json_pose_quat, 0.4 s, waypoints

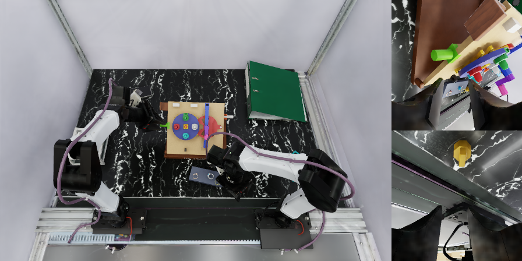R 79 -149 65, -11 -8 -99, 67 -74 -1, 36. L 344 164 143, 40 -60 -69, 22 -67 71, 37. Camera -178 10 968, 51 1 -86, 0 -100 -1
{"right": {"position": [0.079, -0.149, 0.065], "rotation": [0.018, 0.932, 0.357, -0.065], "gripper": 0.036}, "left": {"position": [0.344, 0.164, 0.143], "rotation": [0.362, 0.903, 0.180, 0.148], "gripper": 0.037}}

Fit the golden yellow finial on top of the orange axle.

{"right": {"position": [0.106, -0.135, 0.072], "rotation": [0.001, 0.940, 0.342, 0.000]}, "left": {"rotation": [0.361, 0.903, 0.179, 0.147]}}
